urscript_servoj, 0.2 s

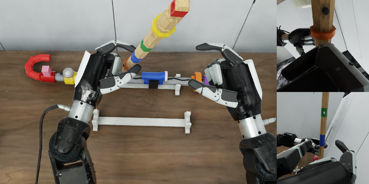R joints -24 -17 5 -14 23 14 1, 485 -105 306, 12 96 24, 89 -21 41, 56, tips -10 118 183, -8 192 178, -16 124 109, -30 128 112, -51 130 118. L joints -33 -17 23 -2 20 13 -31, 532 16 255, 6 -96 25, 90 17 41, 21, tips 45 140 167, 43 179 163, 39 129 100, 54 130 101, 76 130 103. Camera 150 8 844, 46 0 -89, 1 -100 0
servoj([-0.4247, -0.2952, 0.0893, -0.2376, 0.4049, 0.2446, 0.0206]) # right
rq_move(108) # right
set_thumb([-0.010, 0.118, 0.183]) # right
set_index([-0.008, 0.192, 0.178]) # right
set_middle([-0.016, 0.124, 0.109]) # right
set_ring([-0.030, 0.128, 0.112]) # right
set_little([-0.051, 0.130, 0.118]) # right
servoj([-0.5790, -0.3020, 0.3999, -0.0284, 0.3455, 0.2272, -0.5438]) # left
rq_move(200) # left
set_thumb([0.045, 0.140, 0.167]) # left
set_index([0.043, 0.179, 0.163]) # left
set_middle([0.039, 0.129, 0.100]) # left
set_ring([0.054, 0.130, 0.101]) # left
set_little([0.076, 0.130, 0.103]) # left

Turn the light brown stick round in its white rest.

servoj([-0.5036, -0.2958, 0.1686, -0.1797, 0.4336, 0.2341, -0.0281]) # right
rq_move(113) # right
set_thumb([-0.010, 0.117, 0.183]) # right
set_index([-0.008, 0.193, 0.178]) # right
servoj([-0.5838, -0.2776, 0.3484, 0.0369, 0.2028, 0.2050, -0.4754]) # left
rq_move(255) # left
